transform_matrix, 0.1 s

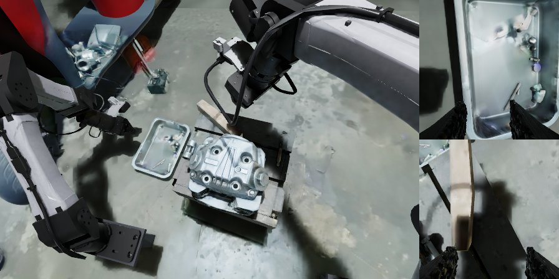R 368 16 449, 21 29 -93, 80 -59 -1, 50. L 365 461 158, 22 -35 -91, -14 -93 33, 35. Camera 56 -19 849, 41 20 -89, 21 -97 -12
right matrix: 0.557 0.804 0.207 0.368 0.749 -0.594 0.293 0.016 0.359 -0.009 -0.933 0.449; gripper: 0.050
left matrix: 0.965 -0.139 0.222 0.365 -0.053 -0.934 -0.354 0.461 0.257 0.330 -0.909 0.158; gripper: 0.035

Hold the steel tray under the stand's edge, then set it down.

right matrix: 0.544 0.810 0.219 0.363 0.746 -0.586 0.315 0.013 0.384 -0.008 -0.923 0.476
left matrix: 0.966 -0.123 0.227 0.366 -0.049 -0.951 -0.307 0.456 0.253 0.285 -0.924 0.201
